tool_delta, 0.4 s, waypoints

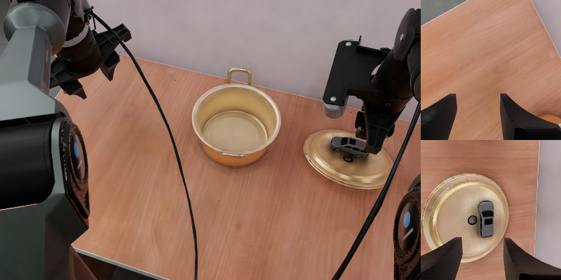R 256 518 383, 4 98 19, 34 -20 92, 43. L -198 498 450, -5 97 24, 75 -12 65, 47. Camera 658, 0 83 55, 100 0 0

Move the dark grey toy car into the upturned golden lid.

R500501498499501500501 L500500501500500500501
